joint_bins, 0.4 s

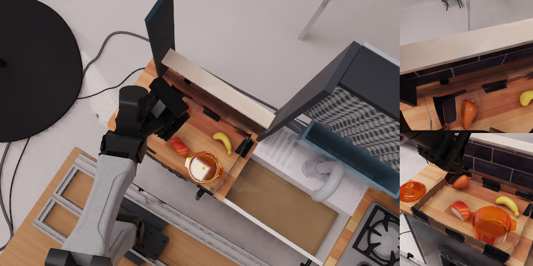R joints 23 74 42 -17 26 30, 311 69 91, 71 -18 -68, -28 -96 -4, 57. Camera 196 -83 953, 13 7 -99, 53 -85 1

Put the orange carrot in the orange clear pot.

128 129 128 129 129 129 196
